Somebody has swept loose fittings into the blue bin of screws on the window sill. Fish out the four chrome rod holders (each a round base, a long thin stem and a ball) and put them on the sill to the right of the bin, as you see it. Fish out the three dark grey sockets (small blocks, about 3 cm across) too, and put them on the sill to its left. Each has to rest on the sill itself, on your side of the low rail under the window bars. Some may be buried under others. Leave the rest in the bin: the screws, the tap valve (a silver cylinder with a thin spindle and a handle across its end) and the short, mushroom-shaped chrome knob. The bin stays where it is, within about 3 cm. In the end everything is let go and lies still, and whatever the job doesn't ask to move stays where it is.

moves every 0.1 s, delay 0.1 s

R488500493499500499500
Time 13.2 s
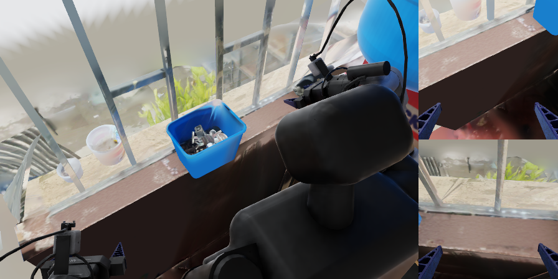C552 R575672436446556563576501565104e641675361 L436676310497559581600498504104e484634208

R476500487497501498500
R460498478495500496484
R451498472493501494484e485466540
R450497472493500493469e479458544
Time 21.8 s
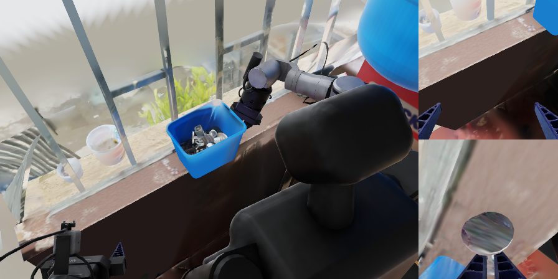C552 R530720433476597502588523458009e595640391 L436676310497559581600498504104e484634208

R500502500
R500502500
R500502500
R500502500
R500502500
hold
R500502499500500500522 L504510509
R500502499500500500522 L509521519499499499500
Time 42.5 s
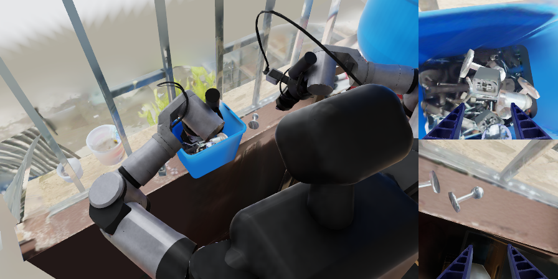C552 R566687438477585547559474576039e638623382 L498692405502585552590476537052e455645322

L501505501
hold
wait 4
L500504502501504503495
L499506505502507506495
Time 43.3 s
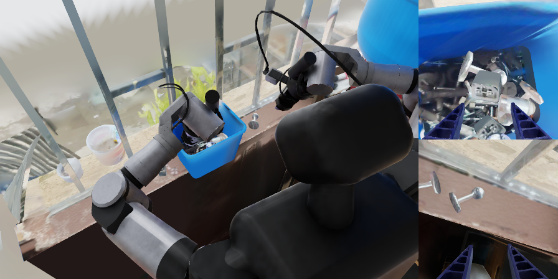C552 R565687438477585547559474576039e638623382 L498694406501585552590477536052e456646322

L499508505501508507500
L500505503500504504500
L500504503
L500506504
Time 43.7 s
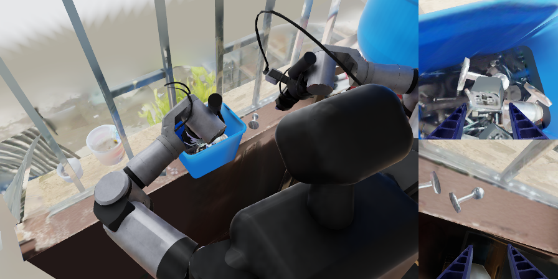C552 R565687438477585547559474576039e638623382 L498697407500585553594483528048e457646323

L500508505
L500509505
L499509504
L499510504
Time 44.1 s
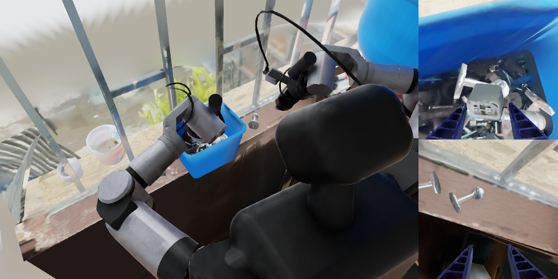C552 R565687438477585547559474576039e638623382 L498699410500585553594483528048e458647324

L500509504
L500505501500500500460
L500501500500500500460
L500501499500500500463
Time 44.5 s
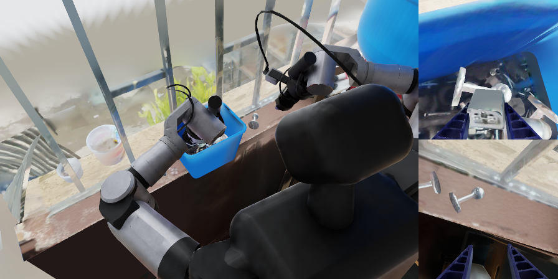C552 R565687438477585547559474576039e638623382 L498702411499585553594483528038e459648324

L500501499500500500464
L500501499500500500464
hold
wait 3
L500491500499500499490
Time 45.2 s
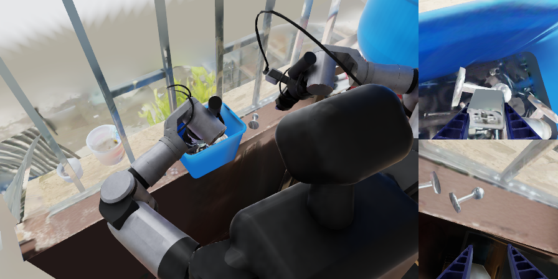C552 R565687438477585547559474576039e638623382 L498702411500584554594483528038e459648324

L500481500
L499464498496500499490
L499452495494501498490
L497446492494500497490
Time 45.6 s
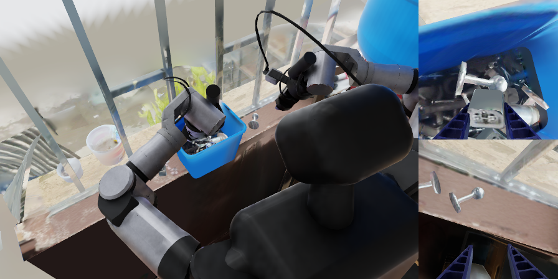C552 R565687438477585547559474576039e638623382 L499693408502588548594483529037e459643326

L494449487493500497490
L494456488495500498490
L494462490498500499490
L497479495
